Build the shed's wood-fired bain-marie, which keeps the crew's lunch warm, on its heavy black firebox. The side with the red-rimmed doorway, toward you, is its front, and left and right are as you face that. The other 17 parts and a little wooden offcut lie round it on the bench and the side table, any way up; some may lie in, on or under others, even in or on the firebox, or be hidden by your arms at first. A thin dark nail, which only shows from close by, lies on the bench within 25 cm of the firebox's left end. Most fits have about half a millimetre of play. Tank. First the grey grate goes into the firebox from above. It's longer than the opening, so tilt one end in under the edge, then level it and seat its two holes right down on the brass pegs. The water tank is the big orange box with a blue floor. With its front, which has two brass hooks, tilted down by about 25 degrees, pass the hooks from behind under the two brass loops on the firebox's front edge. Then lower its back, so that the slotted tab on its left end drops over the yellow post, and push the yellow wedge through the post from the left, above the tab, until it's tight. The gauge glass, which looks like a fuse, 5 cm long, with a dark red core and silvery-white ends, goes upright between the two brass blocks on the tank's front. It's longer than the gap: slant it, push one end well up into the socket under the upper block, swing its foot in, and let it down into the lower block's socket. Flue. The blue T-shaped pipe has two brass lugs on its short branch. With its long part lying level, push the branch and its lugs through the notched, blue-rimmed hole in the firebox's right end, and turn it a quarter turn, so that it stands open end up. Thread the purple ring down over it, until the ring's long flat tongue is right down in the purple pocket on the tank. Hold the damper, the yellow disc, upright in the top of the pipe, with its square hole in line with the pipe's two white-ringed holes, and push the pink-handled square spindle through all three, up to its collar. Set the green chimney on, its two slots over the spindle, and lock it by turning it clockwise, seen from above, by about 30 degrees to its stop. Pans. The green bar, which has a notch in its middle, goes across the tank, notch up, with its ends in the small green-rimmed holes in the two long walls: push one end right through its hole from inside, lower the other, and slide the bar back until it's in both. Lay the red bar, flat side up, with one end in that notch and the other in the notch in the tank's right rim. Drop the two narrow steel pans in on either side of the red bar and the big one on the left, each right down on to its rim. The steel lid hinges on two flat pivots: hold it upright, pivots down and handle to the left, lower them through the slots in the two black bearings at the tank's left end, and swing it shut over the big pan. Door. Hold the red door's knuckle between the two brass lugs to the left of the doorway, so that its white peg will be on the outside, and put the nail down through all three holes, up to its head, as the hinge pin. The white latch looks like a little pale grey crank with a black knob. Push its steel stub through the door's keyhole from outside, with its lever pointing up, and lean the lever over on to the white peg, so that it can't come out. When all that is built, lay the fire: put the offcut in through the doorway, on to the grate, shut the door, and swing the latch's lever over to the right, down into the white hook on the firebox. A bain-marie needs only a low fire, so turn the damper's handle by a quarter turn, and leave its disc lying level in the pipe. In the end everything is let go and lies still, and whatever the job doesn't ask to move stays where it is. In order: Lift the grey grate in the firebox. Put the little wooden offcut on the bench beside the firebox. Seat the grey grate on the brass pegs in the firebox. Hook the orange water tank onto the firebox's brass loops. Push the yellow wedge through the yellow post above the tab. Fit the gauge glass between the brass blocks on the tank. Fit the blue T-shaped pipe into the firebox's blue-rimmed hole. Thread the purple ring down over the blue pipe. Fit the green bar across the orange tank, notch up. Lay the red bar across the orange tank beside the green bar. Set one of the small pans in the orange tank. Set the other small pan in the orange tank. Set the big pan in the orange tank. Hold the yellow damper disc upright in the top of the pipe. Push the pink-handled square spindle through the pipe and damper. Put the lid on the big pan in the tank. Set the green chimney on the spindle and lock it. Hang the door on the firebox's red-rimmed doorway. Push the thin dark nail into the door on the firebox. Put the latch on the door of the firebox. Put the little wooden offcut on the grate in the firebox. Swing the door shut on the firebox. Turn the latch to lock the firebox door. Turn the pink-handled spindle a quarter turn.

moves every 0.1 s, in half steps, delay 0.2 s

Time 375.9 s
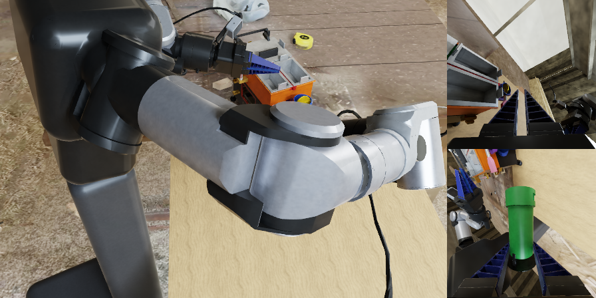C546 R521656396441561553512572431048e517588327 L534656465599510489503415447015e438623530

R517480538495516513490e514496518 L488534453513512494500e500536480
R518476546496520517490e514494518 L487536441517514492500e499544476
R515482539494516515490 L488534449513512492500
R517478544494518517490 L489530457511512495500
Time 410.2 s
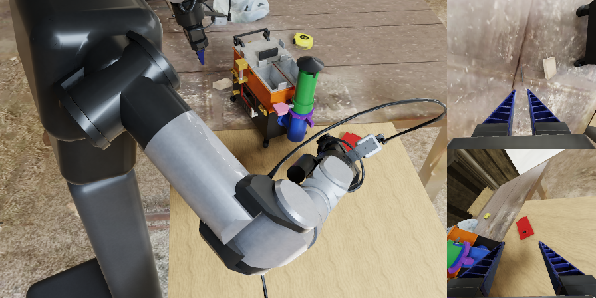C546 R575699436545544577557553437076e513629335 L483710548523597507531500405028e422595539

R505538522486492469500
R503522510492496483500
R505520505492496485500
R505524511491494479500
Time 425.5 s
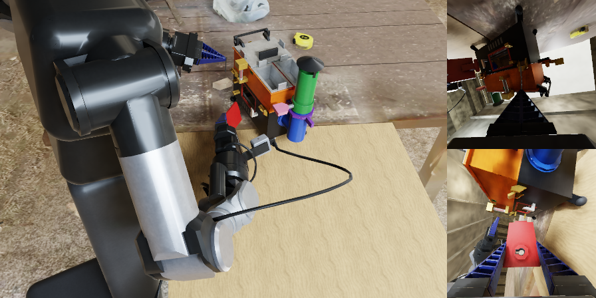C546 R502700465506509599527596490062e485655341 L501679506595530498509478597002e371637507

R475504559509506521490 L506502485483484496499
R478506551506506517490 L509502489485486496499
R485506540504506514490 L509500491487488495499
R488504532503504512490 L505502491490490497499
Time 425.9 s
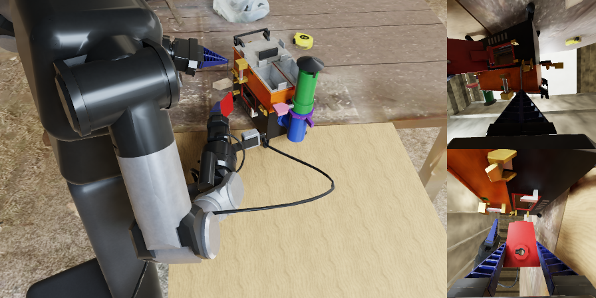C546 R496700478510503599511599496062e479661352 L503679504596527507495491599002e370644496

R491504523503502510490 L503500494492492499499e502510486
R500504518503502506490 L512502499494494501499e510508499
R506502517502502504490 L518504500
R510502515 L518502500498498498499
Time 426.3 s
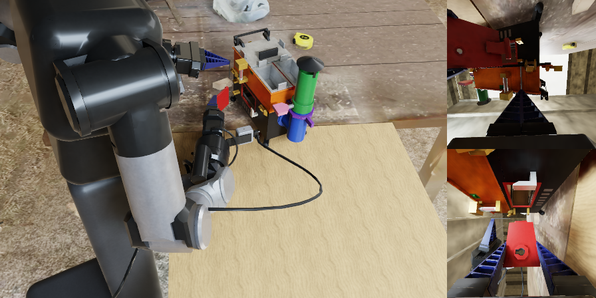C546 R494701484512502599503600498062e476663358 L504679503596527512488498599002e371648490

R509500511500500502490e515500510 L512504503
R507500509500500504490e515498508 L512504501
R503502508 L512504501498498498499
R505504507500502502490 L510504501
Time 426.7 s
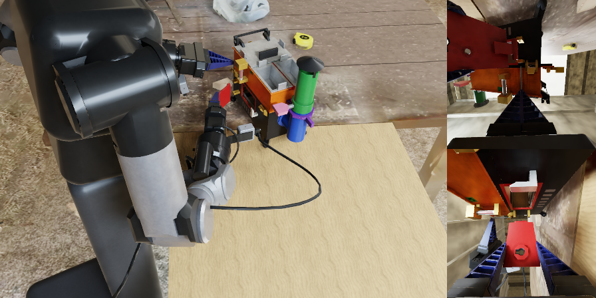C546 R495700487513500599500600500062e477664361 L507680503595527514486499599002e374650490

R505502507 L508504501
R502502502 L506500499
R502504498 L502500500
hold
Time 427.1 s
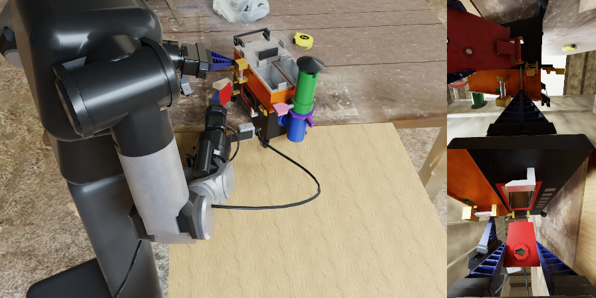C546 R496701489514500599499600500062e477664363 L508680504595526514485500599002e375651490

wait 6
R502500502
R504500502500498498490
R506498501
R506500501
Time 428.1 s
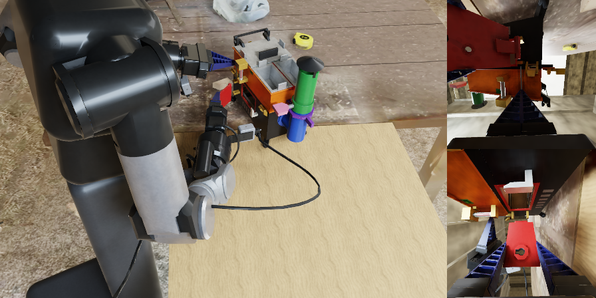C546 R496701488514500599499600500062e477664363 L509680504596526514485500599002e375651490

R506500503
R506498503
R506498503
R506500503
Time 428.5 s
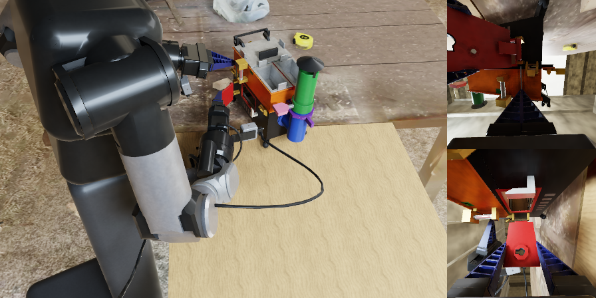C546 R497701489513500599500600500062e479664364 L509680504596526514485500599002e375651490

R506500503
R506500503
R508500503
R508498503
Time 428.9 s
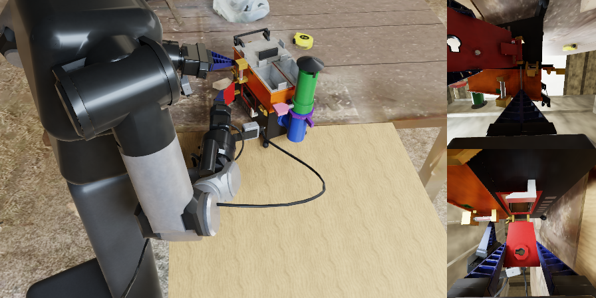C546 R498701489513501599500600500062e480664364 L509680504596526514485500599002e375651490

R506498503
R506500503
R504502502
hold
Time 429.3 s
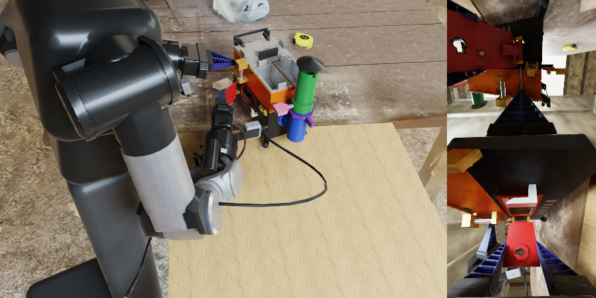C546 R500701490513500599500600500062e480664365 L509680504596526514485500599002e375651490

hold
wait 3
L498502500
L496504500
L498504500
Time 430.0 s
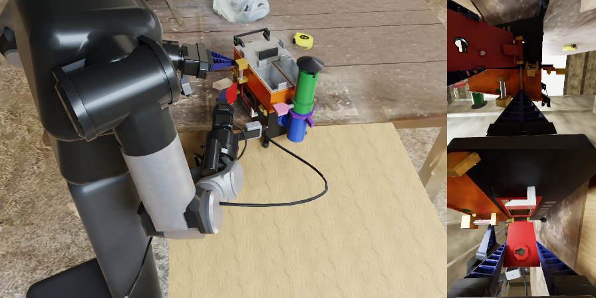C546 R500701490513500599500600500062e481664365 L509680504596526514485500599002e375651490

L500504500
L500502502
hold
hold
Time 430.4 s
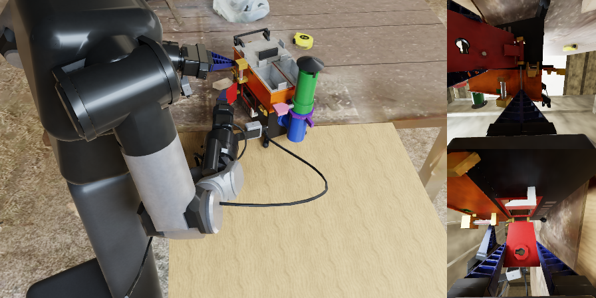C546 R500701490513500599500600500062e481664365 L509681504596526514485501599002e375651489

hold
hold
hold
L496502502
L494504503
L496502500
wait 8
L500502500
L500504500
L500506500
L500508500
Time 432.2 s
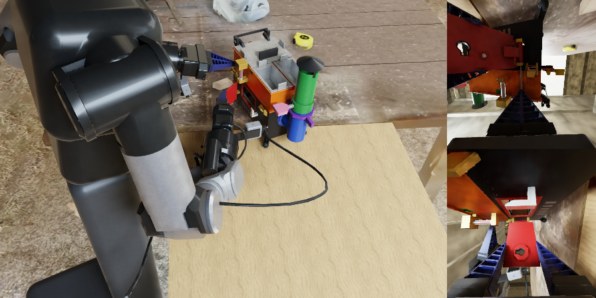C546 R500701490513500599500600500062e481664365 L508681504596526514485500599002e375651489

L500510502
L500500500
hold
hold
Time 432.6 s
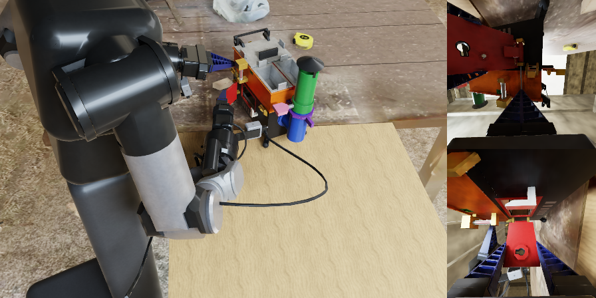C546 R500701490513500599500600500062e481664365 L508681504596525514486500599002e375652488

hold
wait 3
L502498500
L502496500500500498499
L502496500
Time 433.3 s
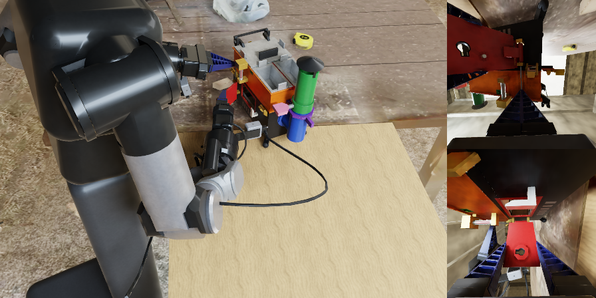C546 R500701490513500599500600500062e481664365 L508681504596526514485500599002e375652489

L502498500
hold
L500500502
hold
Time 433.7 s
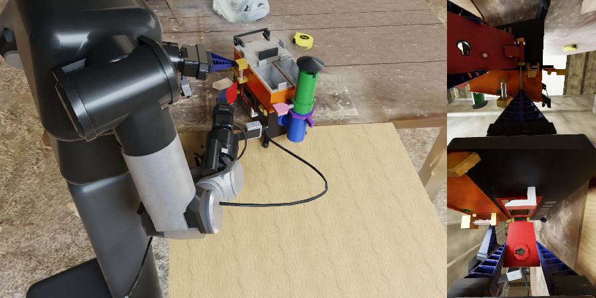C546 R500701490513500599500600500062e481664365 L509681503596525514486500599002e375652489

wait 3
L500500504
L501498506
L500500502
L500502500
L500504498
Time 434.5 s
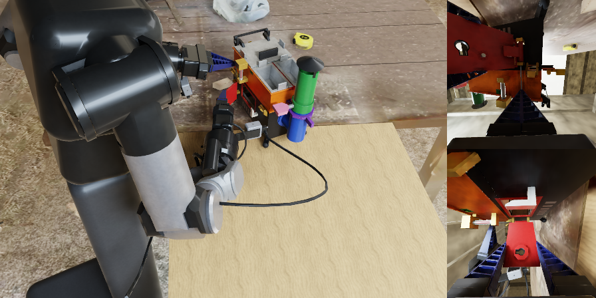C546 R500701490513500599500600500062e481664365 L509681504596525514485500599002e375652488

L500504498
L500506500
L500508500
L500510500
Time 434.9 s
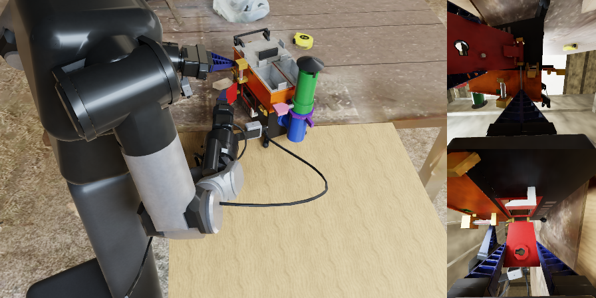C546 R500701490513500599500600500062e481664365 L509681504596525514485500599002e376652488

L500512502
L500500500500500500499
L500500500
hold
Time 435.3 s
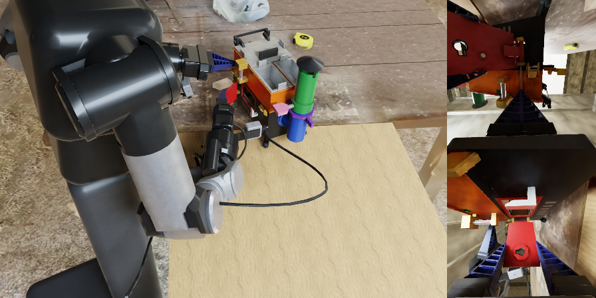C546 R500701490513500599500600500062e481664365 L509681504596524514486500599002e376652488

hold
L498502500
L496500500
L496502500
L496502502
L496502502
L496502502
L496504500
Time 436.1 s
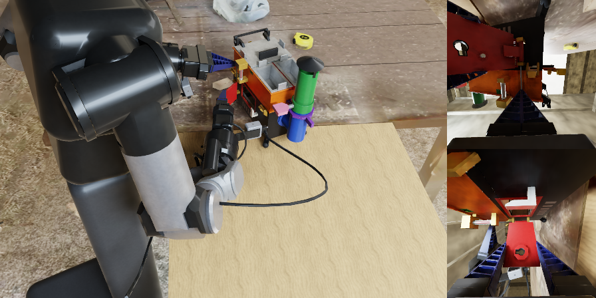C546 R500701490513500599500600500062e481664365 L509681504596524514486500599002e376652488

L498504500
L498504500
L498504500
L498504500
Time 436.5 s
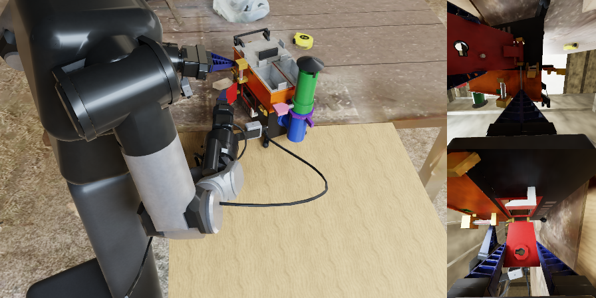C546 R500701490513500599500600500062e481664365 L509681504596524514486500599002e375652488

L498504500
L498504500
L498504500
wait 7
L498504500
L498504500
L498504500
L498504500
L498504500
L498504500
L498504500
L498504500
L498504500
L498504500
L498504500
L498504500
L496502500
L496502500
L496502498
L500500498
hold
hold
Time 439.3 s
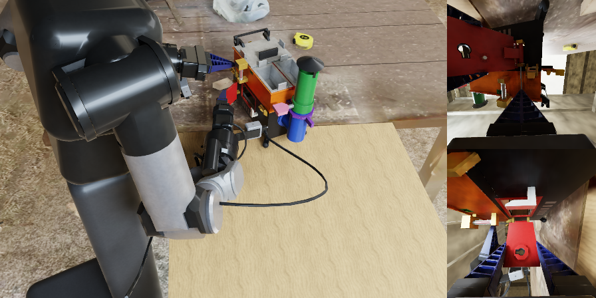C546 R500701490513500599500600500062e481664365 L508682504596524514486500599002e375652487

L500500498
L500502498
L500502500
hold
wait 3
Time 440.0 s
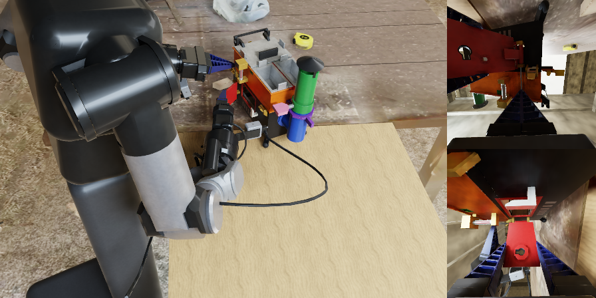C546 R500701490513500599500600500062e481664365 L508682504596524514486500599002e375652487

R498500498 L502500500
L502502500
hold
L502500500
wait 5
R498500498 L502498498
L502500498
hold
L502500498
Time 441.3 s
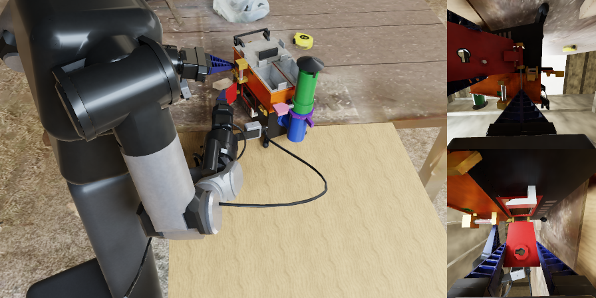C546 R500701490513500599500600500062e480664365 L508683504596525514485500599002e375652486

L502502498
L500502498
L500500500
hold
hold
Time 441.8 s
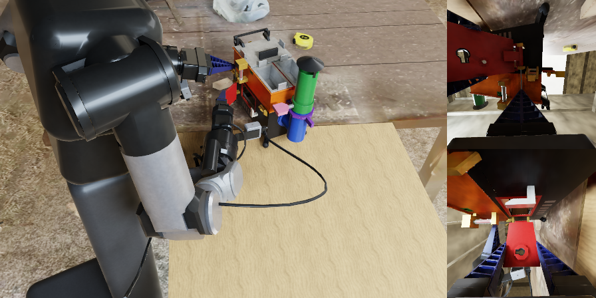C546 R500701490513501599500600500062e480664365 L508683504596524514486500599002e375652486

hold
hold
R500500502
L498502500
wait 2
L500502500
L500504500
L500504500
L500508500
L500510500
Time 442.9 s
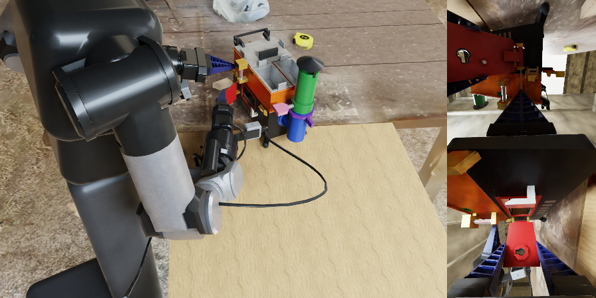C546 R500701490513500599500600500062e480664365 L508683504596524514486500599002e375652486

L500500500
hold
hold
hold
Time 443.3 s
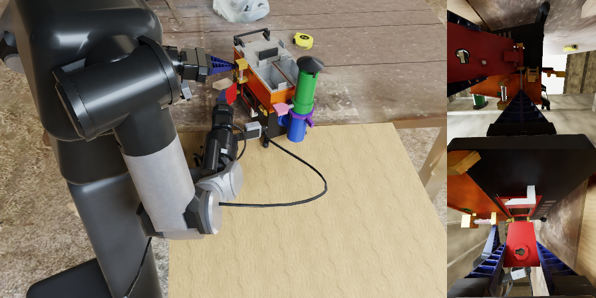C546 R500701490513500599500600500062e480664365 L508683504596524514486500599002e376653486

hold
R502500500500500500509
hold
hold
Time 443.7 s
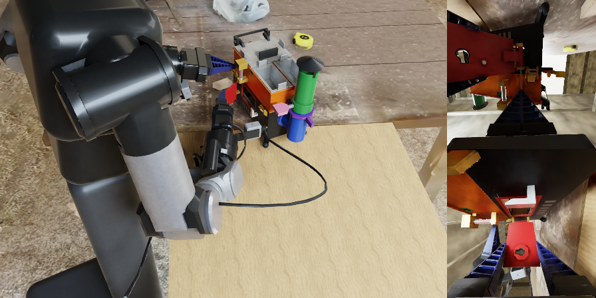C546 R500701490513500599500600500062e480664365 L508683504596524514486500599002e376653486

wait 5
L500502500
L500502498
hold
L500504500
L500504500
L500506500
L502506500
L502506500
